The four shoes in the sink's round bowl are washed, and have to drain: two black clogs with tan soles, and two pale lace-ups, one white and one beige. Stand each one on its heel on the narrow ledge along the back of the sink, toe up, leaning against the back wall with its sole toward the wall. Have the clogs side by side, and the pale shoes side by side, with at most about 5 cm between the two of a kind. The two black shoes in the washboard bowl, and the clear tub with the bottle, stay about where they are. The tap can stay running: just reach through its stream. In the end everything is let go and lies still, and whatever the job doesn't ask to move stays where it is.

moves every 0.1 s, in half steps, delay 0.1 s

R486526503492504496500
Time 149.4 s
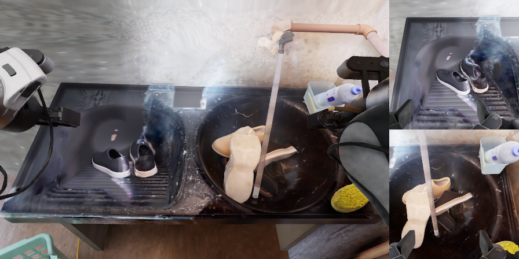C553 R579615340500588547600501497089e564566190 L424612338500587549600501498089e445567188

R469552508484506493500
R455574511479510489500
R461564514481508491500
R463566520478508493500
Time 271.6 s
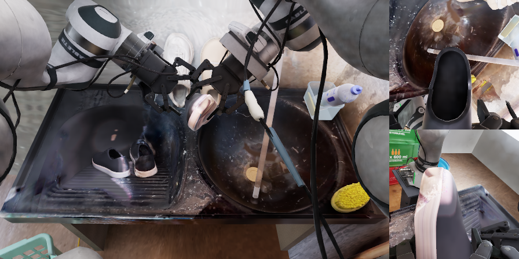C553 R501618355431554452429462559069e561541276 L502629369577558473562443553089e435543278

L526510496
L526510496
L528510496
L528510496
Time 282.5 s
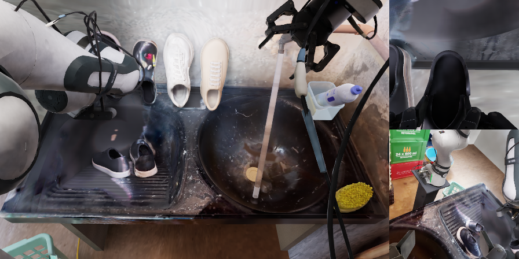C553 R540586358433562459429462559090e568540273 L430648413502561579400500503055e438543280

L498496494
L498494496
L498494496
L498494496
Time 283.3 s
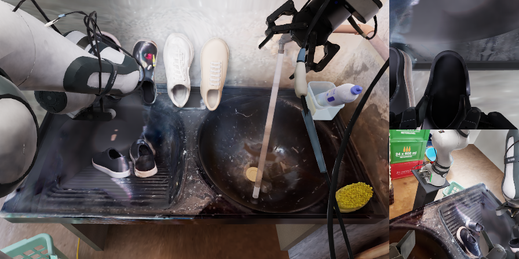C553 R540586358433562459429462559090e568540273 L430647412502561579400499503055e438543279

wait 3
L499510518492498502490
L498516530486498501490
L499520542482498503490
L499524550482496501490
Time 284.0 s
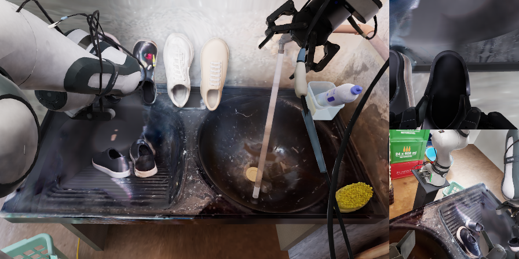C553 R540586358433562459429462559090e568540273 L430647412501565576400497504055e438544281

L495530546486494499490
L492532538492494498490
L490534529494496496490
L493532524496496496490
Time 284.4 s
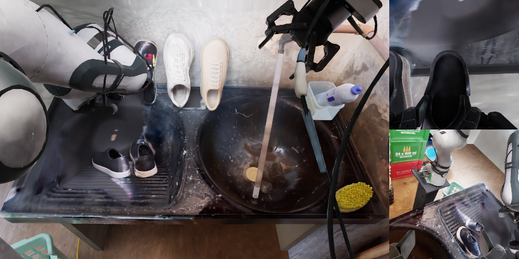C553 R540586358433562459429462559090e568540273 L431650415500568573400496504055e437546285

L495528520
L495526520
L499522520
L501522522
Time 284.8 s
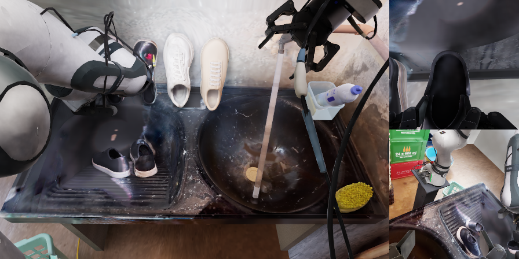C553 R540586358433562459429462559090e568540273 L430653415500569572400496503055e437546287

L503518522
L503514522
L503512522
L501510522
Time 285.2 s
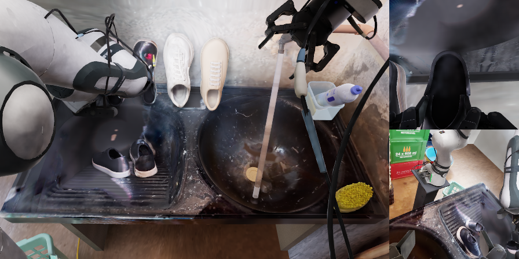C553 R540586358433562459429462559090e568540273 L430654415499570572400496503055e438547288

L501510522
L501510522
L501510520
L501508514
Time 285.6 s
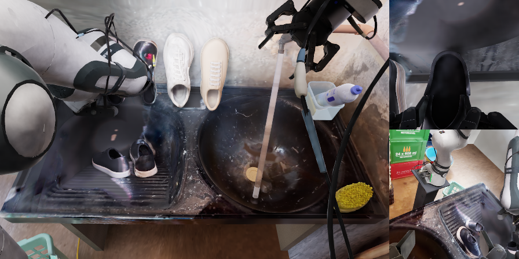C553 R540586358433562459429462559090e568540273 L430654416500569572400497503055e438547289

L502508508
L502508502
L502508498
L502506498
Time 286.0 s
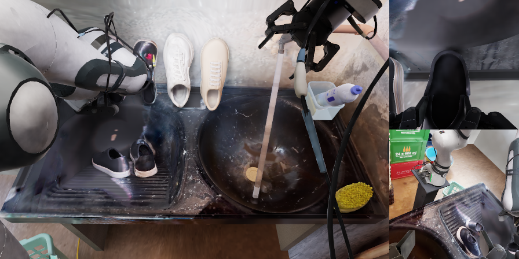C553 R540586358433562459429462559090e568540273 L430654418500569573400498502055e437548290

L502506498500500500535
L502506498500500500535
L502506498500500500535
L500504498498500500527
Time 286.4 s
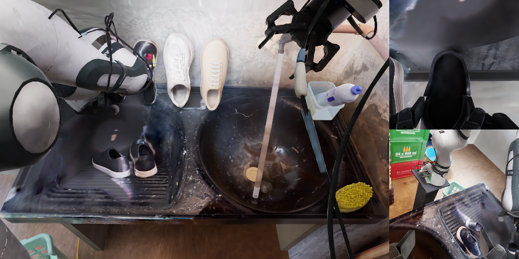C553 R540586358433562459429462559090e568540273 L430655418500569573400498502071e438548290

L500502496498500500518
L500500494500500500508
L498500494
L496500494
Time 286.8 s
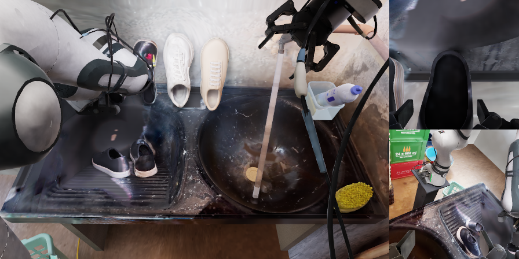C553 R540586358433562459429462559090e568540273 L430655418500569573400499501089e438548291

L498500494
L498500494
L498500494
L500500494
L502498494
L502476470
L501452448
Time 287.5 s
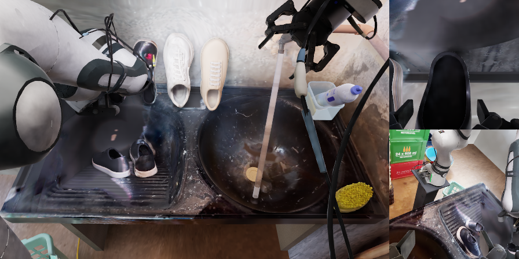C553 R540586358433562459429462559090e568540273 L430656418500569572400499501089e438547289

L501428426
L497410412
L493412413504500502500
L495432426
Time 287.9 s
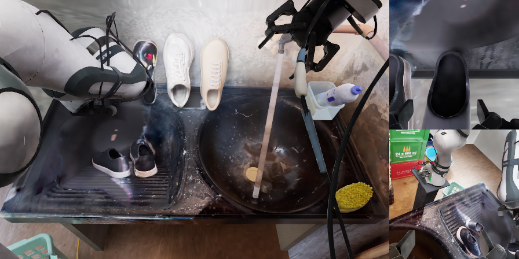C553 R540586358433562459429462559090e568540273 L430646410500568573400498502089e438543280

L500458442498500500500
L504458442
L509470452
L512480461e526488435
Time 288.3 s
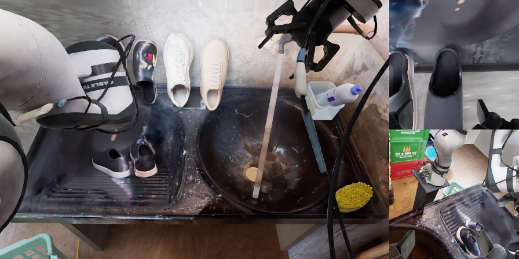C553 R540586358433562459429462559090e568540273 L428640403499569573400496502089e441540269

L514486469
L511490481
L509492491
L506494496
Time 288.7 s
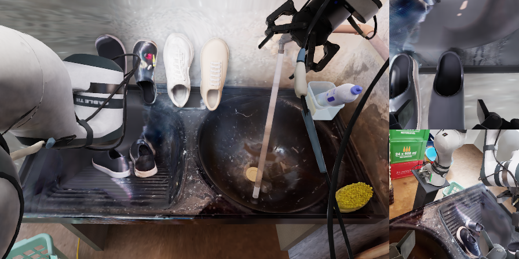C553 R540586358433562459429462559090e568540273 L429639399499569572400497501089e443539263

L504496500
L504496500
L502496500
L502496500
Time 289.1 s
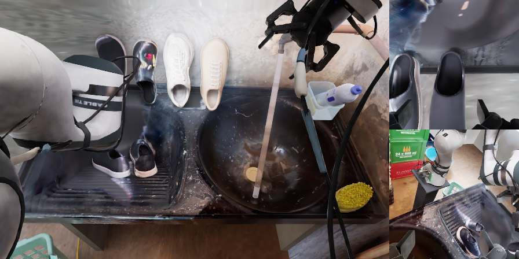C553 R540586358433562459429462559090e568540273 L430638399500569572400498502089e444539262

hold
hold
hold
hold
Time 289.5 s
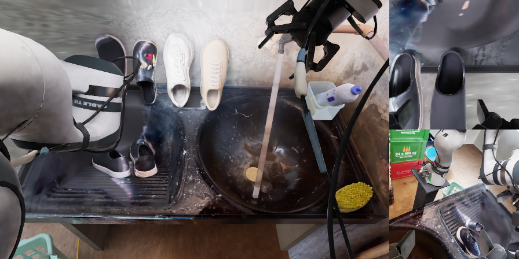C553 R540586358433562459429462559090e568540273 L430638399500569572400498502089e444539262

hold
hold
hold
hold
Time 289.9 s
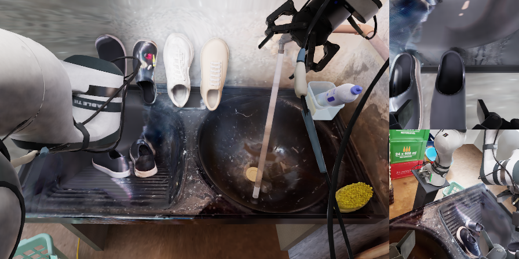C553 R540586358433562459429462559090e568540273 L430638399500569572400498502089e444539262

hold
hold
hold
hold
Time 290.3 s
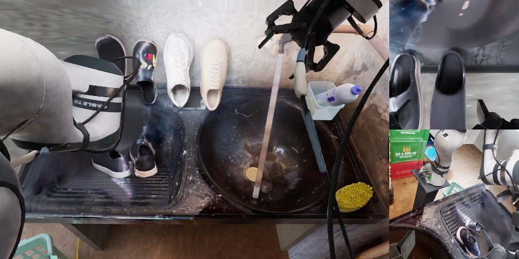C553 R540586358433562459429462559090e568540273 L430638399500569572400498502089e444539262

hold
hold
hold
hold
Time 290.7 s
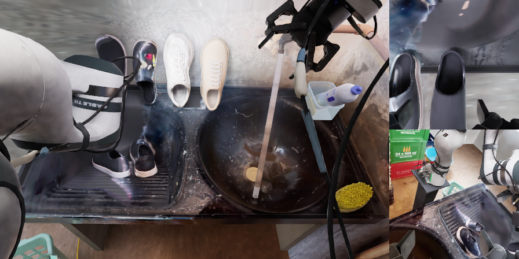C553 R540586358433562459429462559090e568540273 L430638399500569572400498502089e444539262

done
